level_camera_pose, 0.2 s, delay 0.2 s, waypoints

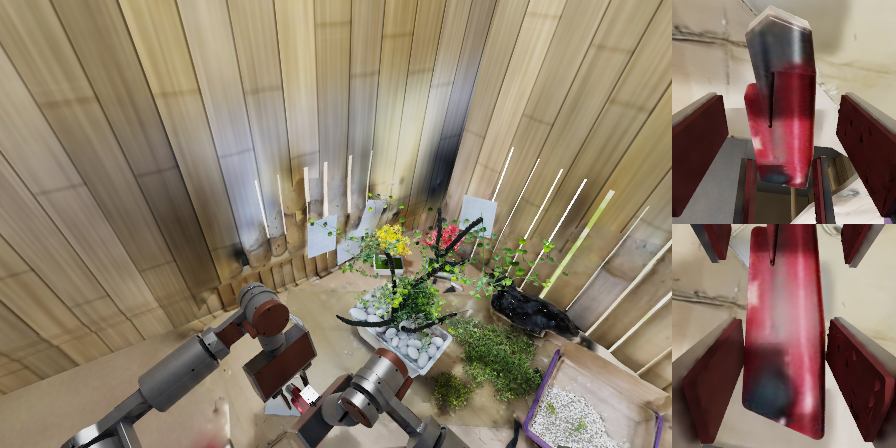R -54 811 278, -31 91 29, 69 0 72, 39. L -93 809 315, 24 94 -24, 71 0 70, 53. Base. Camera 930, 0 65 76, 100 0 0
R486703319469591529569500572039 L477702329524594476571500570053 B500500500

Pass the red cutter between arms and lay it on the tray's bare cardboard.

R488697317469591529569500572000 L475694331523594476571501570063
